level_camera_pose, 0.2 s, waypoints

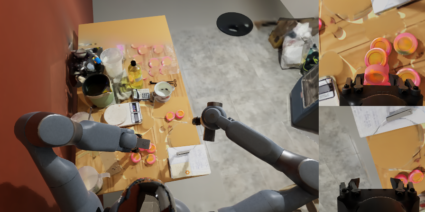R 228 984 456, 5 93 35, -99 0 13, 67. L -101 1091 379, 11 96 27, -17 29 -94, 53. Camera 1146, 0 87 50, 100 -1 0
R557746364505593535401500513067 L475773345511596527483529406053

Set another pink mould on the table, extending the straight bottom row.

R557746364505593535401500513068 L475766345512595530476532408041
